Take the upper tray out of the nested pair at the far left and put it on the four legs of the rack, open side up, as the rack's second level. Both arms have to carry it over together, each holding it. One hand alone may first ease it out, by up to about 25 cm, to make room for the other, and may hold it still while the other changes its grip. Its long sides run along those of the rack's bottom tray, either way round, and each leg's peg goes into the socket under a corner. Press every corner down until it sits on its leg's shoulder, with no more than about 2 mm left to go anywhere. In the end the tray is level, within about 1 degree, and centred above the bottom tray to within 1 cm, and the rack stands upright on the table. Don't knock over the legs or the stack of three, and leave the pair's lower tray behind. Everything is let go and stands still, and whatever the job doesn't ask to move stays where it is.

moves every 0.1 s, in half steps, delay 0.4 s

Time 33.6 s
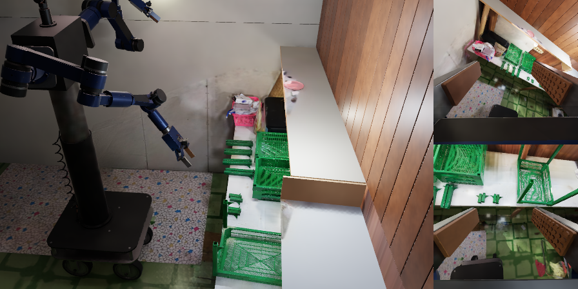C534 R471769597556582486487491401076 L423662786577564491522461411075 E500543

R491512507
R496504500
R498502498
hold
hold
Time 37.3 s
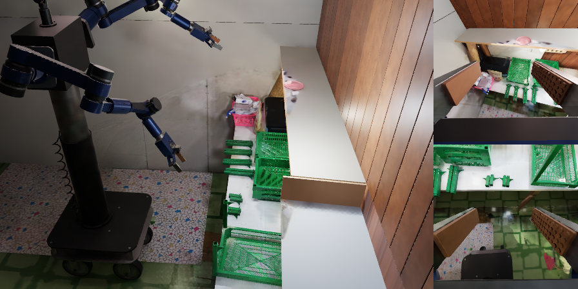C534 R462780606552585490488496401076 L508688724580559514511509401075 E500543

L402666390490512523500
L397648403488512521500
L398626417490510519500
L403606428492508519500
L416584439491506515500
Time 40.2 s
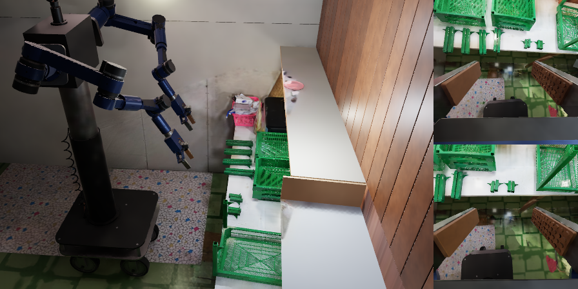C534 R473780613552585490488496401076 L472767675552584484489488401075 E500543

B515513500
B515513500
B515513500
B515513500
B515513500
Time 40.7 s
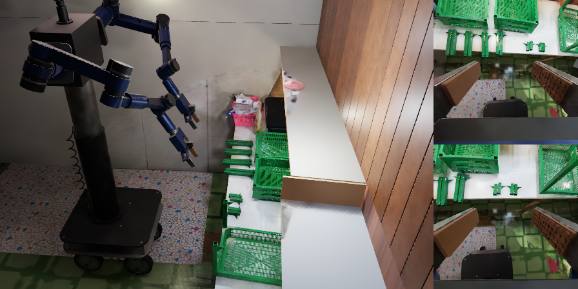C534 R478780616552585490488496401076 L477767678552584484489488401075 E500543

B515513500
B514513500
B514513500
B514512500
B515512500
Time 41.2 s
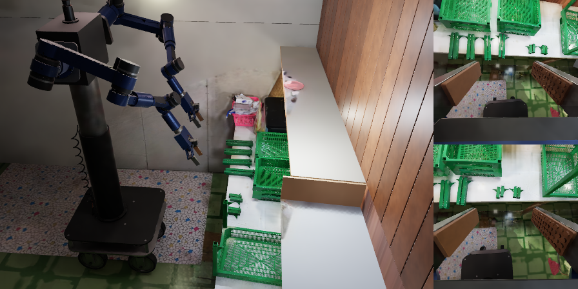C534 R483780619552585490488496401076 L482767682552584484489488401075 E500543

B515512500
B515513500
B515513501
B515513501
B515513500
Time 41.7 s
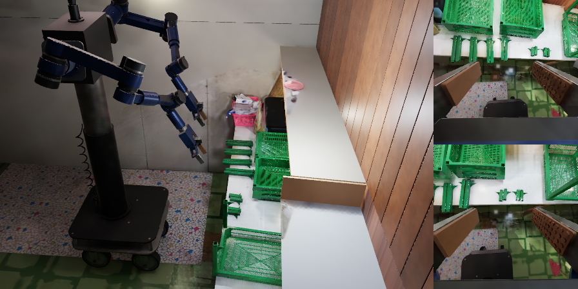C534 R489780623552585490488496401076 L488767686552584484489488401075 E500543

B515513500
B515513500
B515513500
B515513500
B514513500
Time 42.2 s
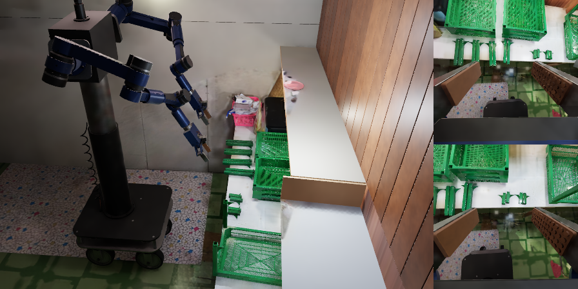C534 R494780626552585490488496401076 L493767689552584484489488401075 E500543

B514512500
B514512500
B515512500
B515513500
B515513500
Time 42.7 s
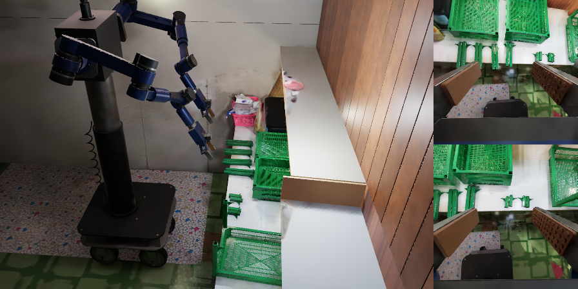C534 R499780630552585490488496401076 L499767693552584484489488401075 E500543

B515513500
B515513500
B515513500
B515513500
B515513500
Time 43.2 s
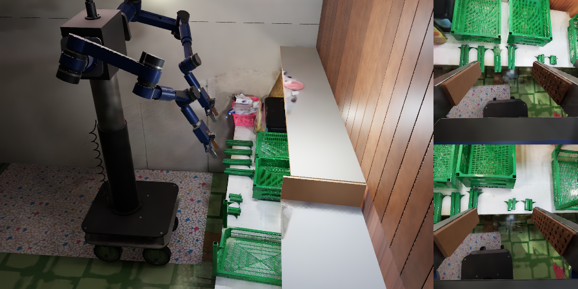C534 R505780633552585490488496401076 L504767696552584484489488401075 E500543

B515513500
B514513500
B514513500
B514512500
B515512500
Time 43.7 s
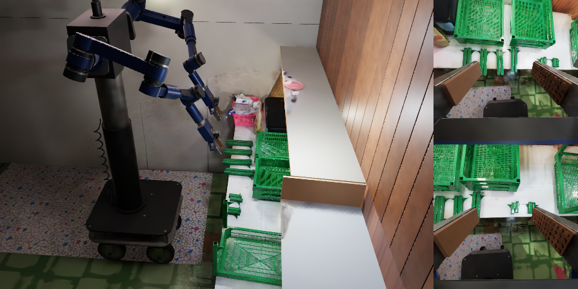C534 R510780637552585490488496401076 L509767700552584484489488401075 E500543

B515512500
B515513500
B515513500
B515513501
B515513500
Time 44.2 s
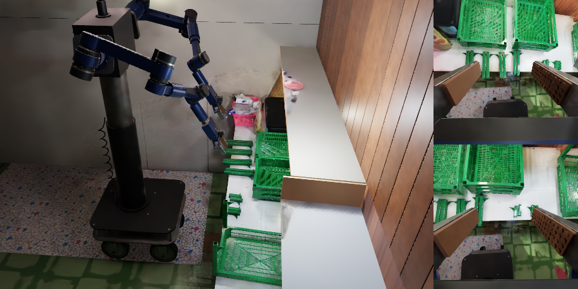C534 R515780640552585490488496401076 L514767703552584484489488401075 E500543

B515513500
B515513500
B515513500
B515513500
B514513500
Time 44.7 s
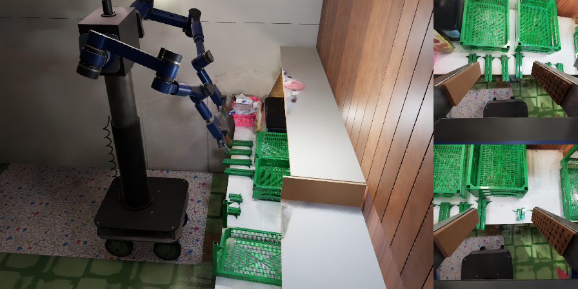C534 R520780644552585490488496401076 L520767707552584484489488401075 E500543

B514513500
B514512500
B515512500
B515512500
B515513500
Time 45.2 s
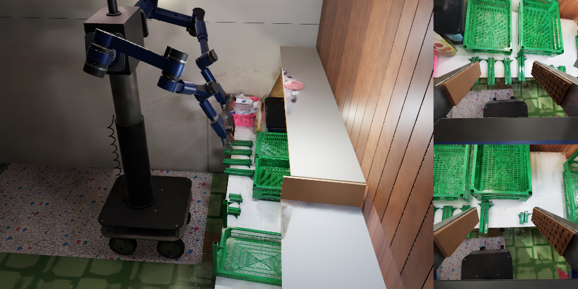C534 R525780647552585490488496401076 L524767710552584484489488401075 E500543

B515513500
B515513500
B515513500
B515513500
B515513501
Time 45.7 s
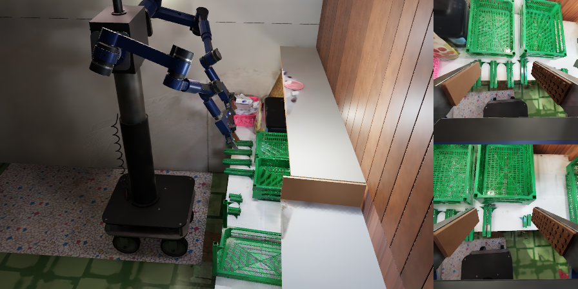C534 R531780651552585490488496401076 L530767714552584484489488401075 E500543

B515513501
B515513500
B514513500
B514513500
B514512500
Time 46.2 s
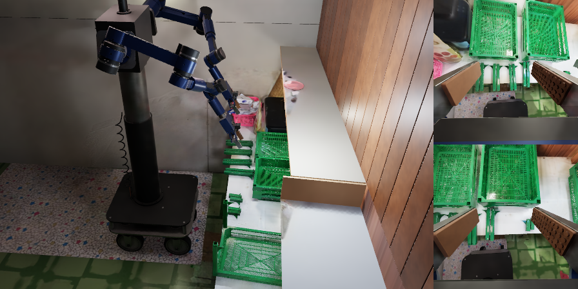C534 R536780655552585490488496401076 L535767717552584484489488401075 E500543

B515512500
B515512500
B515513500
B515513500
B515513500
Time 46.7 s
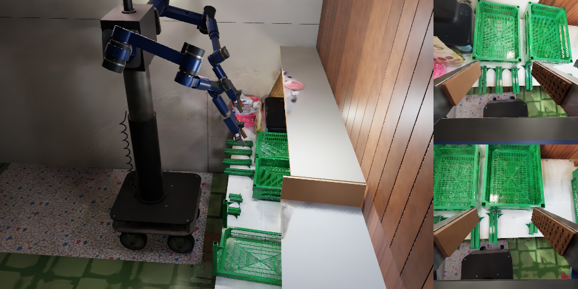C534 R541780658552585490488496401076 L540767721552584484489488401075 E500543

B515513500
B515513500
B515513500
B515513500
B515513500
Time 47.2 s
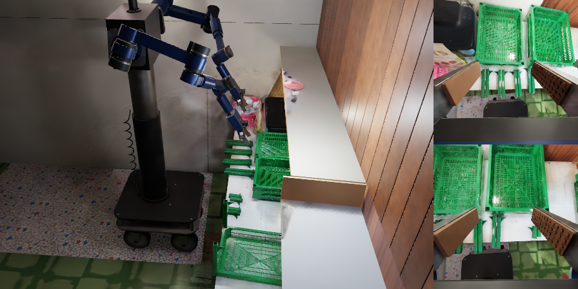C534 R546780661552585490488496401076 L545767724552584484489488401075 E500543

B514513500
B514513500
B514512500
B515512500
B515512500
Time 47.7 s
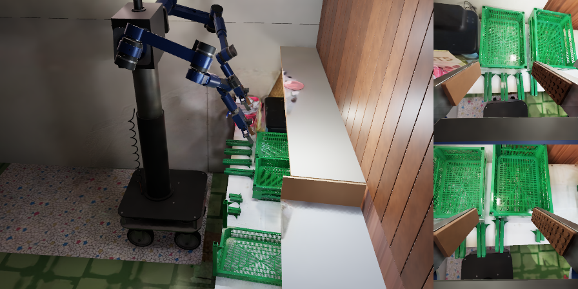C534 R552780665552585490488496401076 L551767728552584484489488401075 E500543

B515513500
B515513500
B515513500
B515513500
B515513500
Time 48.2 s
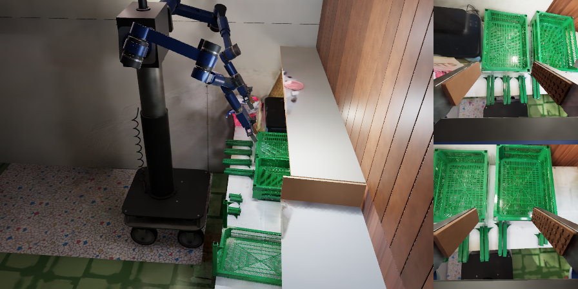C534 R556780668552585490488496401076 L556767731552584484489488401075 E500543

B515513501
B515513500
B514513500
B514513500
B514512500
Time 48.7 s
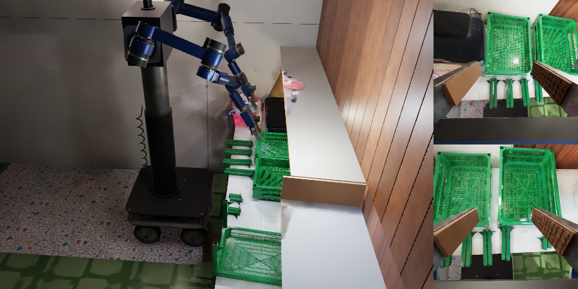C534 R562780672552585490488496401076 L561767735552584484489488401075 E500543

B515512500
B515512500
B515513500
B515513500
B515513500
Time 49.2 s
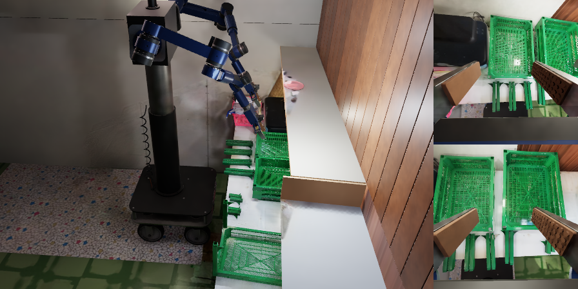C534 R567780676552585490488496401076 L567767738552584484489488401075 E500543

B515513500
B515513500
B515513500
B515513500
B515513500
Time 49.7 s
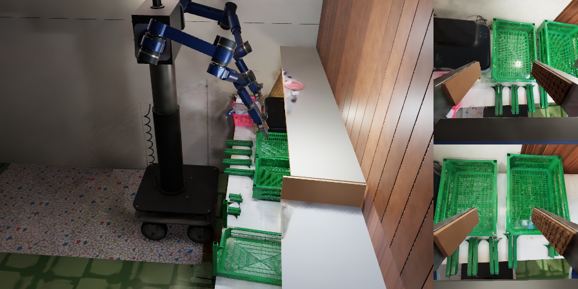C534 R573780679552585490488496401076 L572767742552584484489488401075 E500543

B514513501
B514513500
B514513500
B515512500
B515512500
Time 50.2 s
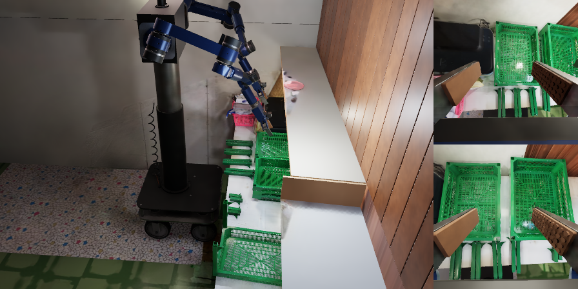C534 R578780683552585490488496401076 L577767745552584484489488401075 E500543

B515512500
B515513500
B515513500
B515513500
B511510500
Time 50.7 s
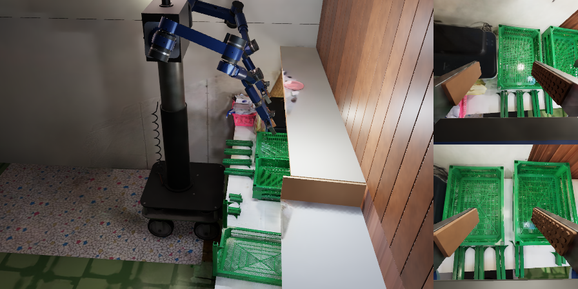C534 R583780686552585490488496401076 L582767749552584484489488401075 E500543

B507506500
hold
hold
hold
hold
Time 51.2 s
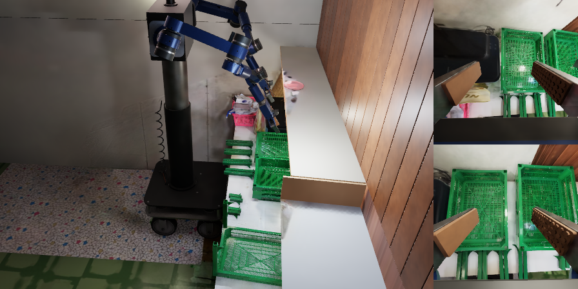C534 R588780689552585490488496401076 L587767752552584484489488401075 E500543

R504512500500500500460 L502508498500500500484
R508524497500500500460 L504516498500500500484
R506528497500500500466 L504518498500502500489
R502516500500500500485 L502510498
R502516500 L502510500
R506524497 L504516498
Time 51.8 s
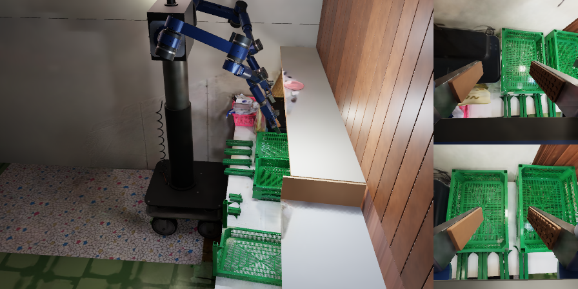C534 R589783689552585490488496401047 L588769752552584484489488401059 E500543

R506526497 L504518498
R502516498 L502510498
R504516498 L502510498
R508524497 L504516498
R506526497 L506518497
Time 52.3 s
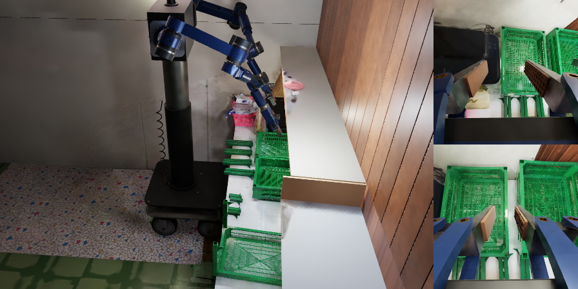C534 R590789689553585490488496401030 L589773752552584484488488401058 E500543

R502516500 L504510498
R502516500 L502510498
R506524497 L504516498
R506528497 L504518500
R502516500 L502510500
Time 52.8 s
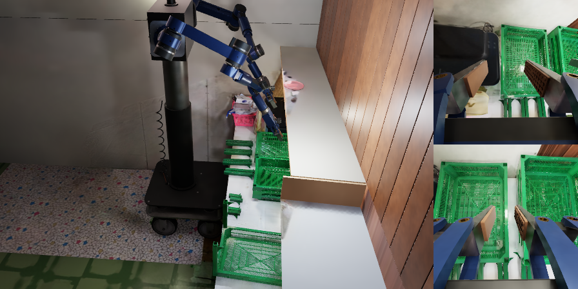C534 R592793688552585490488496401030 L590776751552584484488488401058 E500543

R502516500 L502510498
R506524497 L504516498
R506526497 L504518498
R504516500 L502510498
R502516500 L504510498
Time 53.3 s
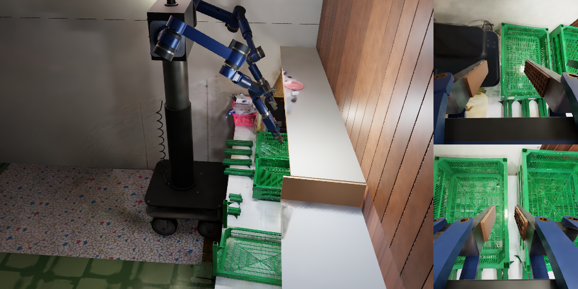C534 R593799687553584490488496401030 L591780751552584484488488401058 E500543

R504524498 L506516497
R506528497 L504518498
R504518498 L502512498
R504518500 L504512500
R506524499 L506514499
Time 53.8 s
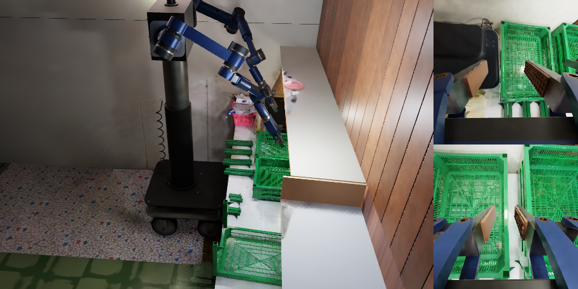C534 R595804687553584490488496401030 L592783750552584484488488401058 E500543

R508528497498502500500 L506518497
R504518498 L504512498
R504518502 L506512499
R506522499 L506514499
R506524499 L506516499
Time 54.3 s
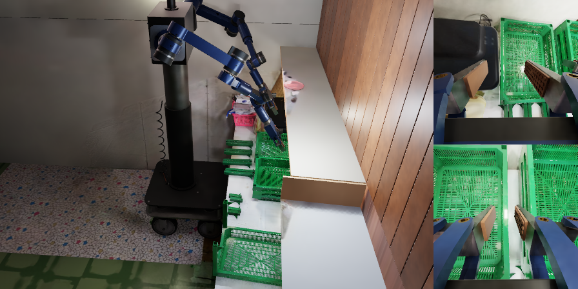C534 R596811686552585489487495401030 L593787749552584483488488401058 E500543

R504520500 L506514499
R504518498 L506512499
R504516500 L504510498
R504516500 L504510500
R504516500 L504510500
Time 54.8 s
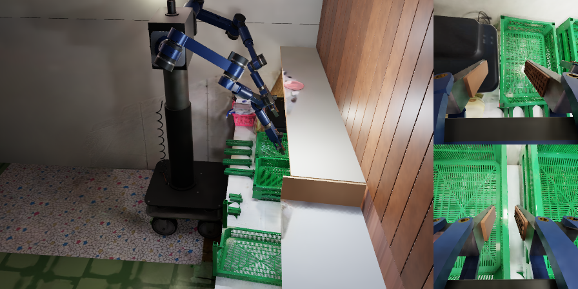C534 R597816686552585489487495401030 L594791749552584483488488401058 E500543

R502514500 L504508500
R502512500 L504508500
R502508500 L502506500
R504508500 L502506500
R502508500 L502504500
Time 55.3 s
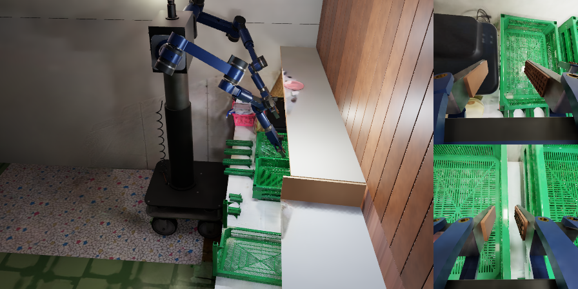C534 R598819686552585489487495401030 L595793749552584483488488401058 E500543

R502508500 L502506500
R502508500 L504504500
R502508500 L504504500
R502506500 L500504500
R500506500 L502504500
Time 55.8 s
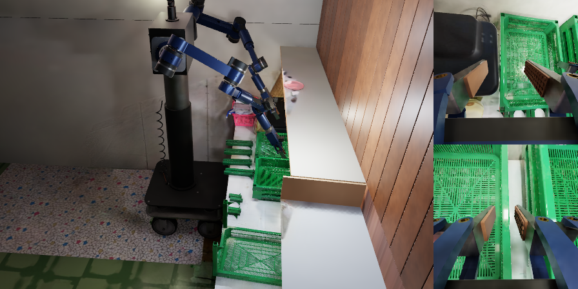C534 R598821686552585489487495401030 L596794749552584483488488401058 E500543

R500506500 L502504500
R502506502
R502506500 L502504500
R502506500
R502506500 L502504500
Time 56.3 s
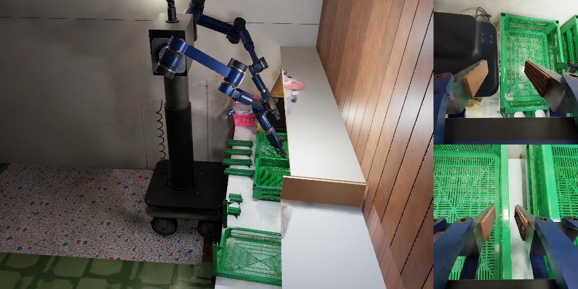C534 R599823686552585489487495401030 L596795749552584483488488401058 E500543

R500506500 L502506500
R500504500
R502506500 L500502500
R502506500 L502504498
L502504498
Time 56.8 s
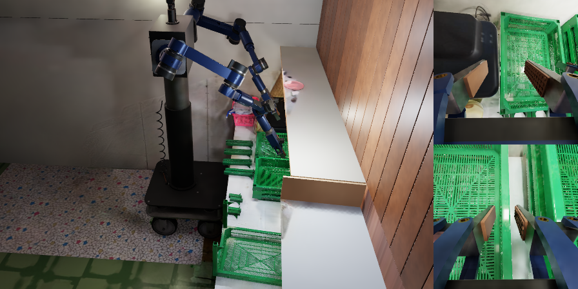C534 R599824686552585489487495401030 L597795749552584483488488401058 E500543

hold
hold
hold
R500500502500500502470
R500500500500500502470
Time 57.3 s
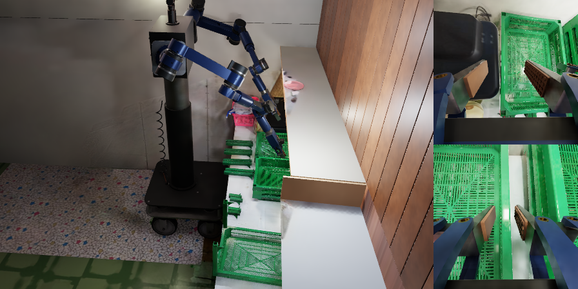C534 R599825685552585489487495401030 L597796749552584484488488401058 E500543

R502500500500500500481
R500500500500500500485
R500500500500500500485
R500502500500500500485
R498492500510500499490
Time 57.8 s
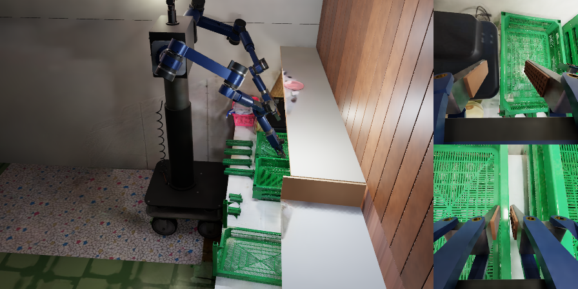C534 R599825686552585489487495401016 L597796749552584484488488401058 E500543

R498480502520500498490
R502476496522500496490
R501478494522500496490
R497476494510500499490
R497474494
R500472500
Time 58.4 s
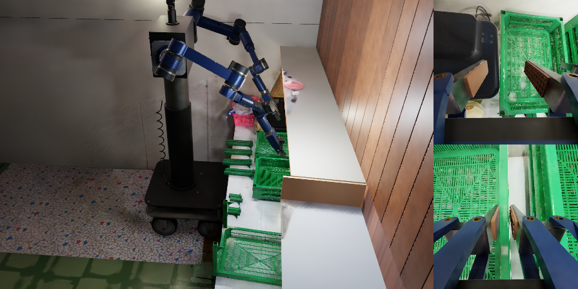C534 R599822686553585499487507401015 L597796749552584484488488401058 E500543

R500472500
R500480500
R498480500
R494476501
R494474501
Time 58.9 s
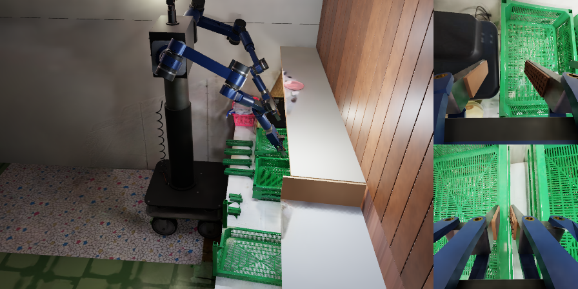C534 R598815686553584503488512401014 L597796749552584484488488401058 E500543

R496472500
R498480500
R494482501
R488478501
R488476501
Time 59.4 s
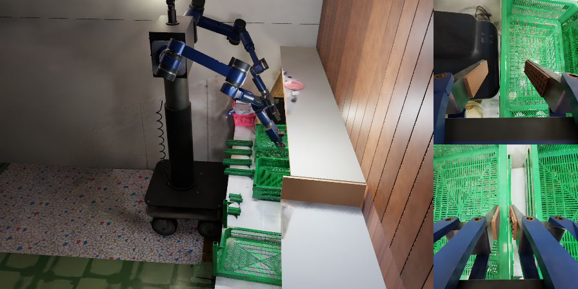C534 R597808686553584503488512401014 L597796749552584484488488401058 E500543

R486476501
R490482499
R490484499
R486482501
R484480501
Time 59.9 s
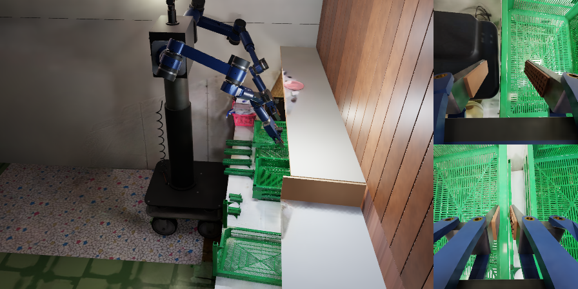C534 R594803687553585503487512402014 L597796749552584484488488401058 E500543

R484478499
R488484501
R496492500
hold
hold
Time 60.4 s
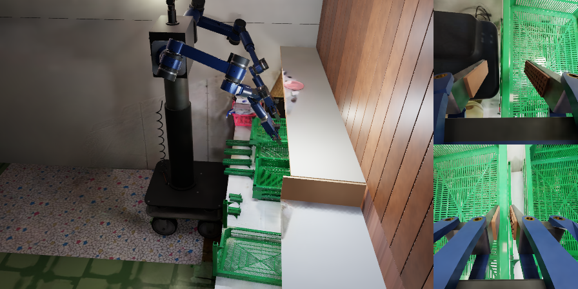C534 R590798687553585503487512402014 L597796749552584484488488401058 E500543

hold
hold
L500500500500500500460
L500500500500500500460
L500500500500500500460
L500500500500500500473
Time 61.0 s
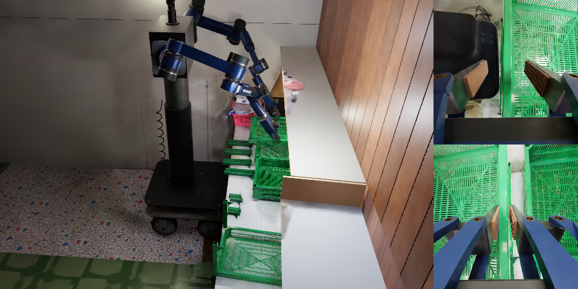C534 R589796687553584503488512401014 L597796749552584484488488401058 E500543

L500500500500500500486
L500500500500500500486
L500500500500500500486
R494492501 L492492501
R488484499 L484482501500500502490
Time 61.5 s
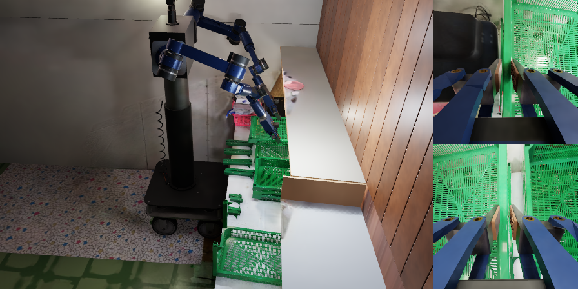C534 R589796687553584503488512401014 L597796749552584484488488401014 E500543

R486480499502500502490 L484478499
R486478499 L486478499500498502490
R490482499 L486482499
R488482501500500502490 L486482499
R486480499 L484480499
R486480499 L484478499
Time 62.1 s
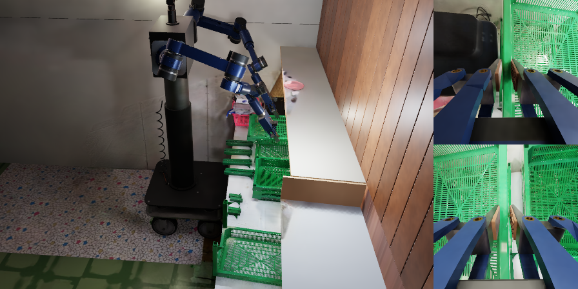C534 R586792686553585504488512401014 L593792749551585484488488401014 E500543

R486480499502500502490 L484478499500500502490
R488484499 L488484501
R490484497 L486484499
R486482497 L482482498500498502490
R484480497500498502490 L482480496
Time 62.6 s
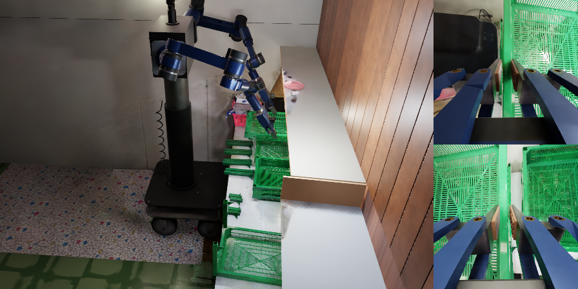C534 R582787687551586505489512401014 L589787749550585485489488401014 E500543

R484482497 L480480498
R488484497 L484484497
R486486497 L484486495500498500490
R482486496 L480486496
R481486494 L477486494
